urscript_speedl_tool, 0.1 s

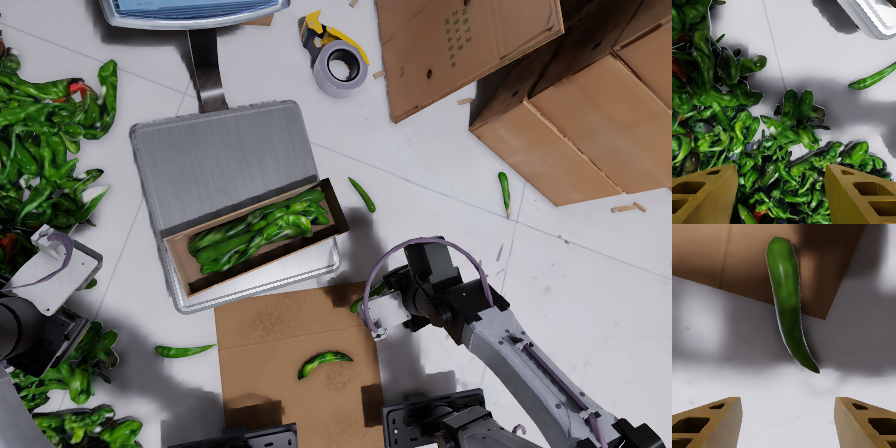R 315 754 -46, 0 100 0, -42 0 91, 45. L -209 577 -53, -1 100 2, 86 1 -51, 45. Camera 851, 25 96 11, 97 -25 0

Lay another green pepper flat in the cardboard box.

speedl(in_tool([0.020, 0.003, 0.021, 0.02, 0.00, -0.13]), a=5) # right
rq_move(133) # right
speedl(in_tool([-0.002, -0.001, 0.005, 0.00, 0.00, 0.00]), a=5) # left
rq_move(133) # left
